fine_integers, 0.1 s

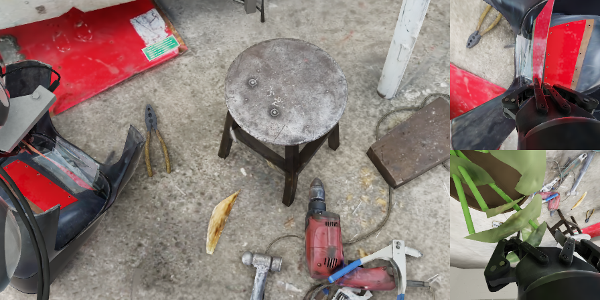R 346 -355 396, 47 3 -88, -1 100 3, 88. L 496 497 113, -1 -13 -99, -94 33 -3, 6. Camera 124 -22 1102, 42 10 -90, 23 -97 0
34552,-35527,39617,-69,26526,463,8760,49585,49659,11319,17702,-24894,1523,570

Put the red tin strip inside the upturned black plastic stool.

34553,-35529,39620,-69,26525,461,8760,49898,49515,10001,17742,-24764,2097,22
